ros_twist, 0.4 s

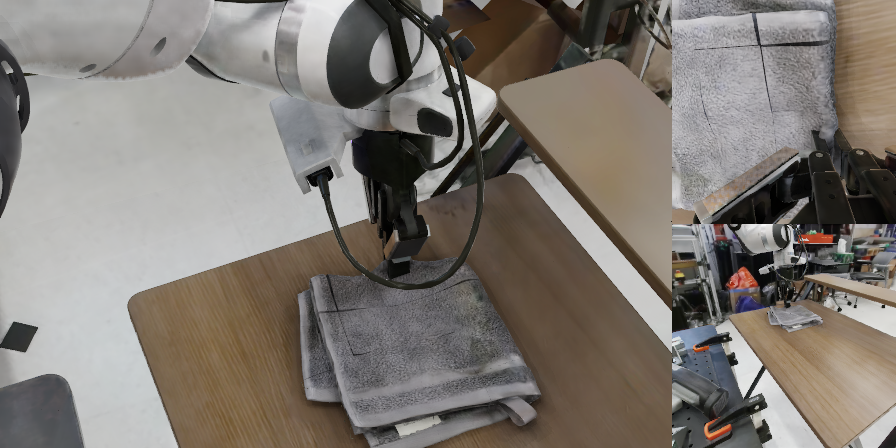R 651 325 26, -2 -21 -98, 10 97 -21, 10. Camera 394 -243 734, 22 65 -72, 95 -33 0

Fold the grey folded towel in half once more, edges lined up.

twist: {linear: {x: -0.004, y: -0.049, z: 0.105}, angular: {x: 0.21, y: -0.03, z: 0.00}}
gripper: {position: 0.000}
